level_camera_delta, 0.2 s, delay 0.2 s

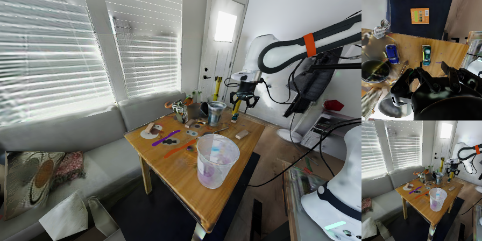R 343 298 586, -1 100 -3, 82 -1 -57, 58. Camera 371, 1 54 84, 100 -1 0

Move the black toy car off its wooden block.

R497499512502494499499
